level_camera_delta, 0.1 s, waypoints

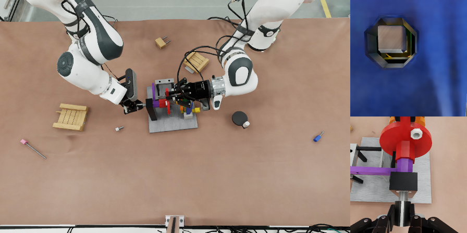R -178 754 332, 42 91 4, 14 -3 -99, 27. L -41 692 346, -99 9 -13, 13 -1 -99, 17. Camera 932, -2 94 34, 100 2 0

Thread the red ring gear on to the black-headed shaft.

R516500501502501501473 L500499499499500501483
